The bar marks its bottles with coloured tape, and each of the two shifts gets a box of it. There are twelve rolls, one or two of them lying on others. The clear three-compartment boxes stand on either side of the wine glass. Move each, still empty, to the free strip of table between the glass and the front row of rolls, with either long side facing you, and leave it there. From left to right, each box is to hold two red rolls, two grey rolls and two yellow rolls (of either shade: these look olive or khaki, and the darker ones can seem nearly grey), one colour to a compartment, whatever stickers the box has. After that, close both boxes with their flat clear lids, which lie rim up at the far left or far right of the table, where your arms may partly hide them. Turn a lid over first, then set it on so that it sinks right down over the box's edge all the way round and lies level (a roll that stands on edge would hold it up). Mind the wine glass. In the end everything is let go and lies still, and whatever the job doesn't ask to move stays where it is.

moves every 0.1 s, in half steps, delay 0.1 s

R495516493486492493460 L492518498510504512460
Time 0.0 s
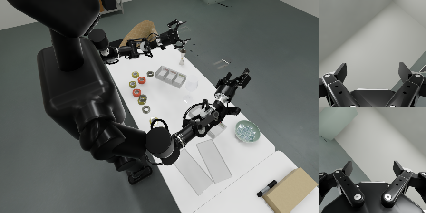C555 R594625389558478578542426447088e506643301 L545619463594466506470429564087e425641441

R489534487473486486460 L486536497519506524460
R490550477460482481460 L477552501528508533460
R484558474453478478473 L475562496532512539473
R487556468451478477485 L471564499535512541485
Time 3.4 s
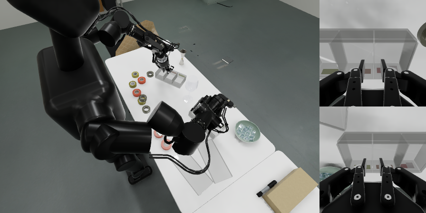C555 R575698360528594520440500580030e522614300 L512698463518593530585501447030e453597441

R503534506 L503532508e517518475
R503526504e496502525 L503522508
R501514503499500502470e499496515 L500512504500500500470
R504500502500498500470 L498506499499500502470
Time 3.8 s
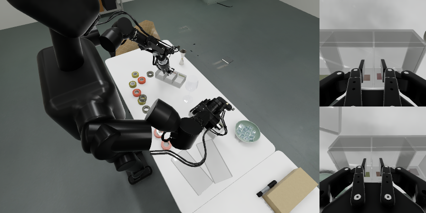C555 R576705361527594520440500580024e521617305 L513703464518593531585501447024e456602438

R501498503500500500482 L498502499499500502482
hold
L499504497
hold
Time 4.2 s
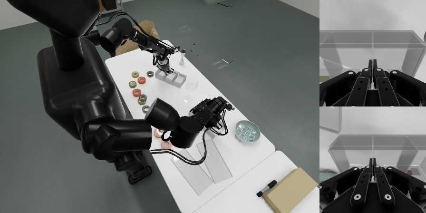C555 R576705361527594520440500580003e521616306 L513703464518594530585501447003e456601438

R496470491 L491478495500504500497
R492440480 L483454493500508500497
R488430449 L472450490501518498497
R481440420501502498497 L458462480501526498497e478420516
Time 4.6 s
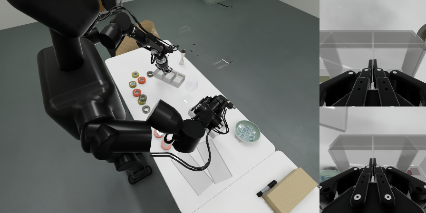C555 R574698358526595519440500580003e522612299 L510699463519594529582501443003e454595440

R462458417501506498497 L444480464500530500497e481428506
R445472433501508498497e492450417 L445482458503532499497
R431490468500506500497e495456454 L455496436500532500497
R436494493498504499497 L464506418500532500497
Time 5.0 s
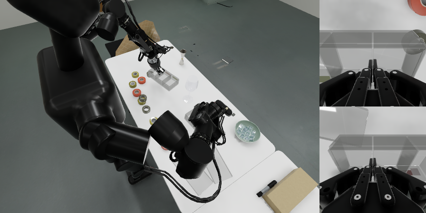C555 R564690344527594519444500583003e523604282 L499695455525594525568501427003e450583442

R431506525500504500497 L473514409500532500497
R428516534500506500497 L478518407500530500497
R428518551501504498497 L486514427500522500497
R431516563501502498497 L493510444498516499497
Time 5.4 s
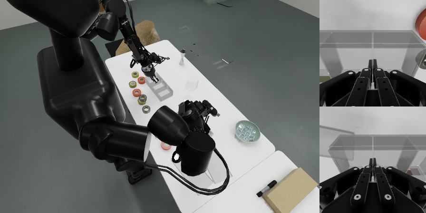C555 R550693348528595517449500586003e523598287 L494699437529594519551501414003e452581440

R421522574499502497497e500466622 L500504475501508498497
R415528580499504497497e488476636 L502500492
R429522567 L504498500
R446516551499500497497 L504498500
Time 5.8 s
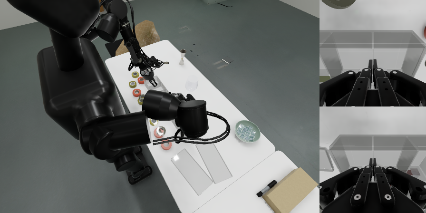C555 R534698362529594516453499588003e523592308 L493700432530594517547501412003e454582438

R475510523e488498544 L504498500
R493502510 L504498500
R504498500
hold
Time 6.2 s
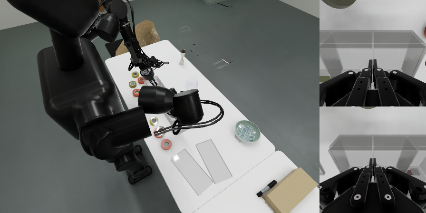C555 R529700366530594515453500588003e521593316 L493699432530594517547501411003e454582438

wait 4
R500518500 L500518500
R500536500 L500536500
R499530497499500502514 L494530499499500502514
R496512498499500502513e495498513 L493512501499500502513
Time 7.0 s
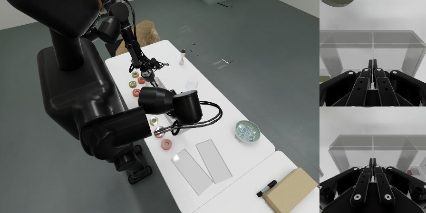C555 R530704367530594516453500588004e521595317 L494703432531593517546501411004e455585437

R500502500500500500510e496492512 L497504501499500502510
L496504500
L496504500
L494504499
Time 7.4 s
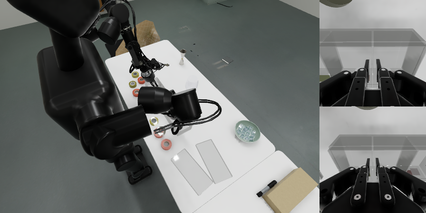C555 R529704367530594516453500588015e520594319 L494703432531593517546501411014e455585438

L496502500
R488466494 L487468495
R477430488 L477434488
R471432487504520509500 L479436498495478497500
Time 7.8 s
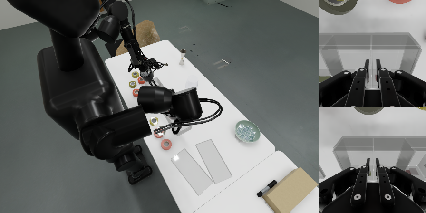C555 R527701365529594515453501588015e520592318 L491700431529594517546501411014e453583438

R465454481504542518500e494452490 L479454509488458496500
R465476480505550521540e494470495 L480478517486450497540
R472486485506550519540 L485492519484448496540
R469498482505552521540 L484502521484446496540e481504519
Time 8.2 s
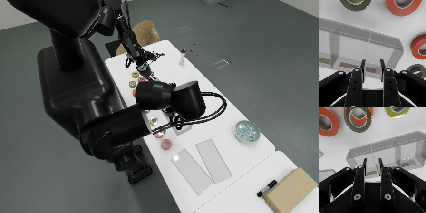C555 R520692361520597510482493598037e520584314 L486692433526595517570494429036e447577443

R465504480504552522524 L483502523486446497530e483502516
R465512477503552524512e507506483 L485500524487448500518
R466516478503552524500e504504484 L486502522485446499508
R473516479502552522500 L486504522484446496500
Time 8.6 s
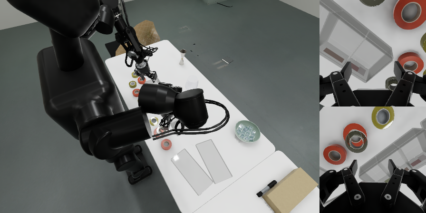C555 R512694357507599508522491597069e522587309 L483693437520597515592487464075e443578447

R468520479504554522500 L484506521484446496500
R465526477503554524500 L483506523486446497500
R463528476503552524500e506526467 L483508523485446499500
R472524481503542520500e502512479 L484510521485446499500
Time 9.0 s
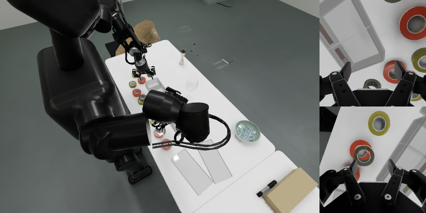C555 R506697354493599511559495581069e524592303 L479694441516598511599484504075e436581453

R482518484502530513500 L485512524486446497500e476514517
R489510492501516507500 L483514523486446497500e476514515
R494504495498506504500 L482516527487446500500
Re498480517 L483518523485446499500
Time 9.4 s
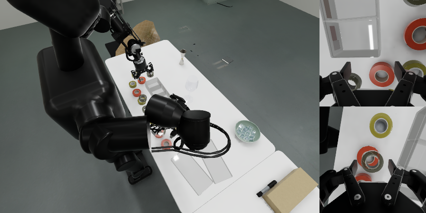C555 R502700351488598514573500569069e524594300 L476697444514599506589485544075e430585457

Re495474522 L483518523486446497500
R506498501 L481520524485446499500
R504498502 L481520524485446499500
L483520525485444499500e481510506
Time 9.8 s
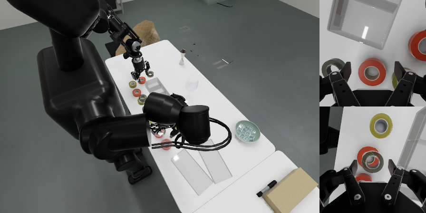C555 R502700351487598513573500568069e524591302 L473700448514599500564492576075e424589460

Re496478521 L481520524485446499500e484508505
Re494476524 L485516524491458500500
R505498503 L489512517492468498500
L495504509496484498500
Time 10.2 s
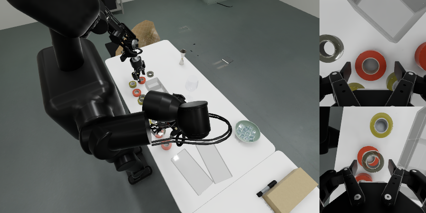C555 R502700351487598513573500568069e523589304 L470704452515599495534500594075e421592461

L497502505
hold
hold
hold
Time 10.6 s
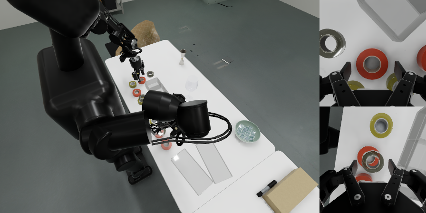C555 R502700351487598513573500568069e523589304 L469704453516599495530500595075e420592461

hold
hold
hold
R500514500 L500512500
R500528500 L502526501
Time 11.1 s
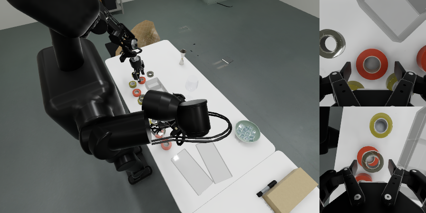C555 R503701352488598513573500568069e523589305 L470705453516599495530500595075e420593461

R497528496 L502528501
R496522495 L499522502
R497512496500500500460 L499512502500500500460
R496506498500498500460e497496510 L499504502500502500460e511496497
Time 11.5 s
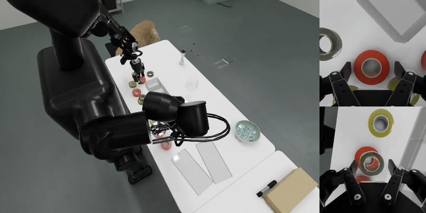C555 R503705352488598514573500568064e523592306 L470709453516599495529500596070e422595461

R498502499500498500460e497494510 L502500501500502500460e508494497
R498502499500500500460 L502500501500500500460
R498502499500500500460 L502500501500500500460
R498502499500500500460 L500500500500500500460
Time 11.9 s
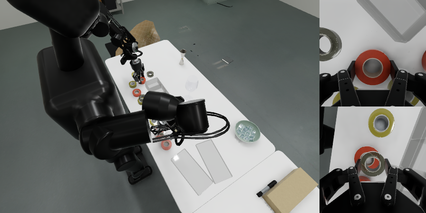C555 R503705352488598514573499568053e523591307 L470709453516599494530501595060e422595461

R502464501 L500468500
R504428505500502500490 L500438500
R540420541501512498490 L520418492501514498490
R567430571501522498490 L533412481501530498490
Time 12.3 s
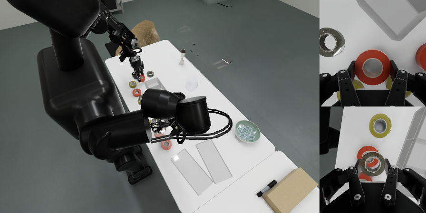C555 R503697352487598513575501566053e522586306 L469702453515599494532501595060e421590461

R588466591502526496490 L548444473501542498490
R590500595501528498490e486516570 L552480469501548498490e559478477
R569520575500524500490e486526570 L553498462500552500490e573488473
R551522554501516498490 L551498468500552500490
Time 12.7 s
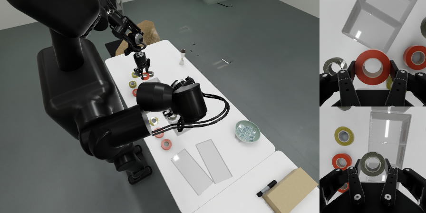C555 R520691370491598516586500551053e520584314 L478693446513599489559501580060e427584458

R523516525500508500490 L553498467501550498490
R503508506 L551500468501550498490
R495504497 L542500472500540500490
R496502498e494492512 L530500482502528501490
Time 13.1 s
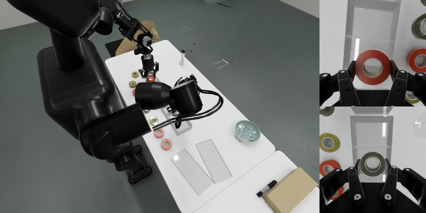C555 R525694375492598517589499546053e519587320 L487693439508599485584501554060e438585452

R496502498e494492512 L515498492502514501490
L505498498e510492489
Le505492494
L504498502
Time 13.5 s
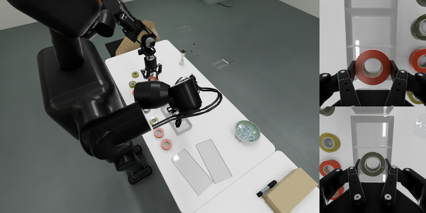C555 R525694375492598517588499547053e518587321 L490693437506599485589501546060e443585449

L504498502
hold
hold
hold
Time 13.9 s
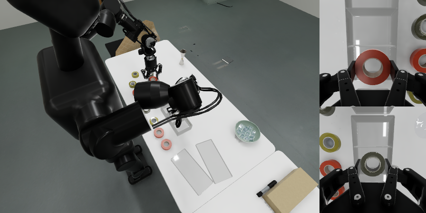C555 R525694374492598516589500546053e518587321 L490693437506599485589501546060e443585449

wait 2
R500522500 L499520502
R501542498 L499542502
R500556496 L496556500
R499558497 L496558500
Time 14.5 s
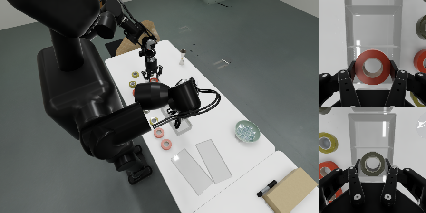C555 R525699375492598517589499547053e518590322 L491698438507599485589501546060e444588449

R497546496 L496546500
R497534496 L496532500
R501518498500500500514 L497518501501500498514
R501510498500500500508 L497508501501500498506e509496491
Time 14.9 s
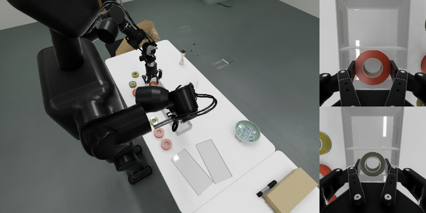C555 R525707375492598517589500546054e518596323 L491706438507599485589501546060e446594448

R503476499500500500506 L499476502e506470492
R506448501 L502446505
R509416505 L506416505
R505398503 L503400504
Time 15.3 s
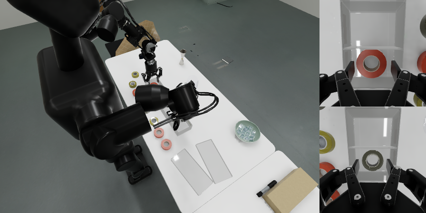C555 R525701374491598516588500547061e519591322 L490699438507599485589501546065e446588448

R477418466503494499500 L464446535
R451446429503490499500 L422500567
R436474403503488504515 L393536584499498502506
R437488400503486504515 L398546578499498502506
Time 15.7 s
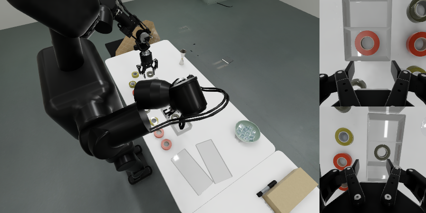C555 R518687365490598517586500551064e519579312 L481691447508599485589499545066e437580452

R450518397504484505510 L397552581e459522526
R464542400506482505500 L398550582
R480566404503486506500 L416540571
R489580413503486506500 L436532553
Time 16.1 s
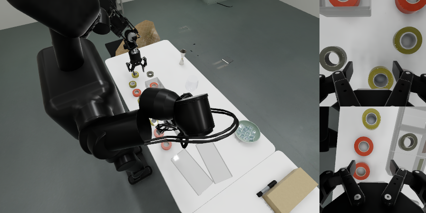C555 R510692346486597519578499563076e521577298 L462701463508599485589500545070e428584457

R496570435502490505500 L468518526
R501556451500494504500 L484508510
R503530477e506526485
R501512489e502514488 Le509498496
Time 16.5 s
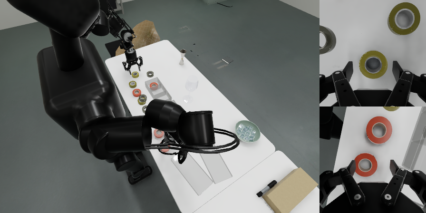C555 R509704334482596520573499569076e523585294 L456704468508599485589500546070e426587459

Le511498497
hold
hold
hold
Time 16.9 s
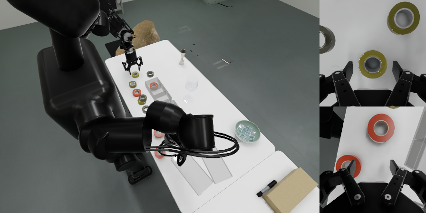C555 R509705334482596520573500569076e523586292 L456704468507599485589500546070e426586459

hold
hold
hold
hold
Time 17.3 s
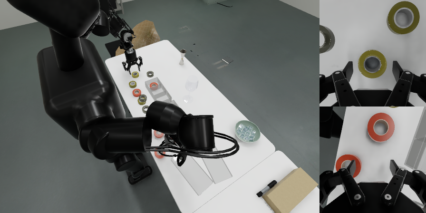C555 R509705333482596520573500568076e523586291 L456704468507599485589500546070e426586459

R483492477511500510500
R464482456521500520500
R455486440523504525500
R455490443524504524500
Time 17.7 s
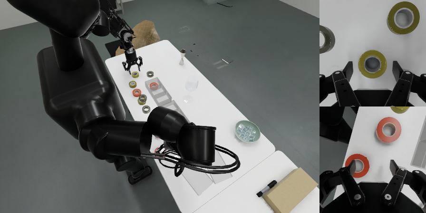C555 R504703328473592529572499570076e522586284 L456704468507599485589500546070e427587458

R475518462513504514500 L500514500
R492542485504504505500 L500528500e523522494
R495540497 L498530499e526522493
R494530499 L495522502
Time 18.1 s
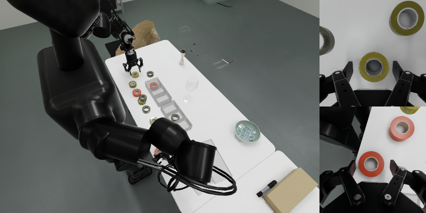C555 R500707322466586538573499568076e521591277 L456707467508599485589500546070e429588458

R497514501499500502460 L496512503499500502460
R497504501499500502460 L497506501499498502460
R499500502500500500460 L497502501500500500460
R499500502500500500460 L499498502500500500460
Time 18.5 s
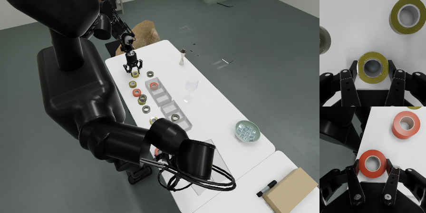C555 R500709322466586537573500568059e522593278 L456709468507599485589500546055e430590458

R499500502500500500460 L497498501499500502460
R499500502502500501460 L499498502500500500460
R498462504 L499464502
R499426502 L500430500
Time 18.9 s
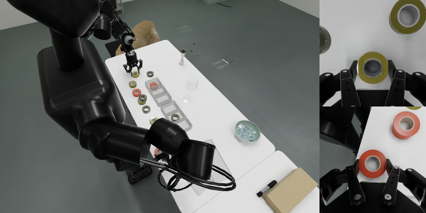C555 R500708322465586537573500568059e521592278 L456707467507599484589501546055e430589457

R514414541501504498490e479442471 L525416479
R525420581502508496490e488456496 L546418452
R531450613504510497490 L569450423
R531482622503510499490 L579482413e553480467
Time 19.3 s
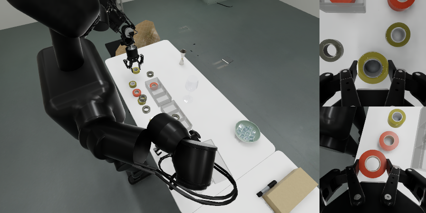C555 R502694332467586538577501564059e519584276 L461693461507599485588501547055e429577455

R529500626501510498490 L580498402
R526504622500510500490 L576500407
R526504624500510500490 L577500405
R527504625500512500490 L578500403
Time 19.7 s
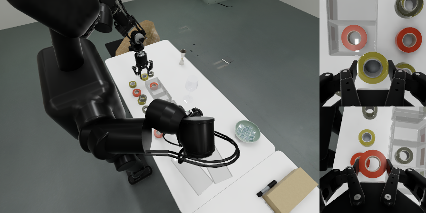C555 R509692358471586542583500556059e523587293 L478692441507599485588501547055e440575448

R525504626500512500490 L580500404
R527504625501512498490 L580502407
R520502601501508498490 L579502406500504500490
R514502577500506500490 L577502405
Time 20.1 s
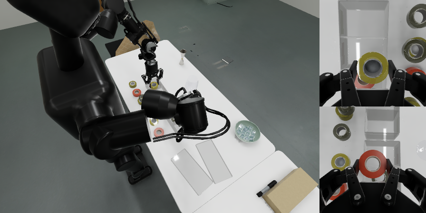C555 R515693383476586545588500548059e523592309 L494692422507599485589500546055e452578438

R506502539 L562502424
R502502513 L545502444e524530476
R501502498 L523502474e509522496
L506502488
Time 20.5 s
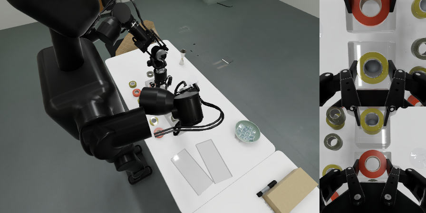C555 R516693390477586545589500546059e521595316 L505692408507599485589500545055e459583430

hold
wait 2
R501520498 L499512502
R501540498 L499524502
R499552497 L499542502
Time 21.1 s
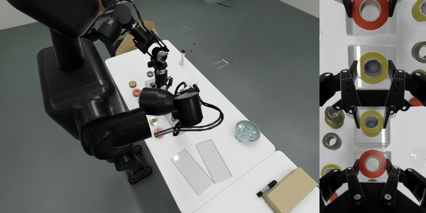C555 R517695390477586545589500546059e521597316 L506693407507599484589501545055e460585430

R498554499 L499552502
R498544499 L497550501
R498532499 L498544499
R500516500500500500514 L498532499e498538508
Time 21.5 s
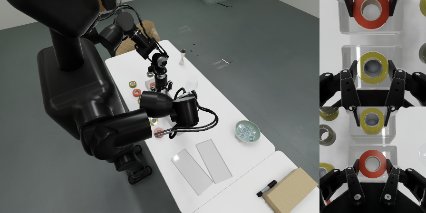C555 R517704390476586545589500546059e521603318 L506703408507599485589501545055e461592429

R500508500500500500507 L498524499e495532509
R501476503500498500505 L501512498500498500514
R504448505 L500506500502500501508
R508416506 L504474500500500500505
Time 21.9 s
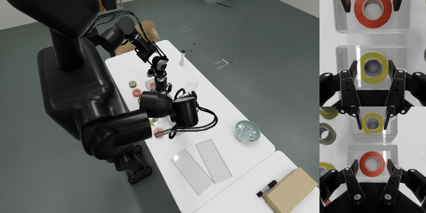C555 R516703389476586544588501547065e521602318 L506707408507599485589500545059e461596430

R506398505 L505446503
R464426474493500492500 L507414504
R420462445484500487500e502446465 L504398500
R391490427479496489506e499466479 L466400500e458418532
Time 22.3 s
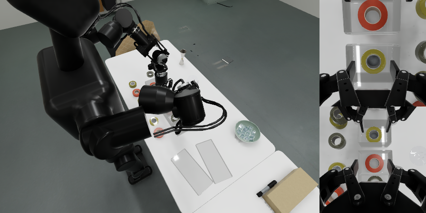C555 R512689386480589541589499546065e521590314 L506695408506599485589501545062e459588432

R390500429478498491506 L428410500e439412543
R412540436472496488500 L400466502500500500508
R433574447472494485500 L393518503500500500508
R466580471481496490500 L393564503500498504506
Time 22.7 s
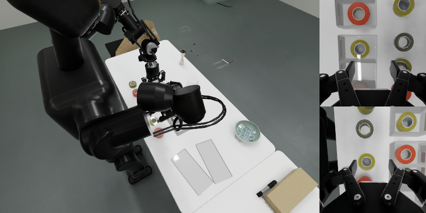C555 R494694373489596524589499546071e520588316 L492683408508599486589499545066e450575439

R491570491488498496500e478528559 L406586498
R508540502495500497500e480502543 L429576497
R505510503 L448558500
R503498504 L478530500
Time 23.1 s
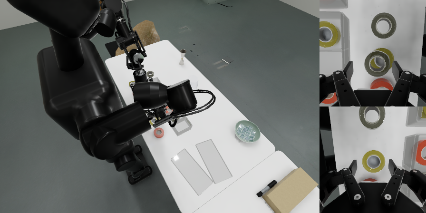C555 R492705370491598516588500547071e517593325 L475697409507599486589500546069e447582445

L488510498
hold
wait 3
R500514500 L500514500
R500528500 L501528498
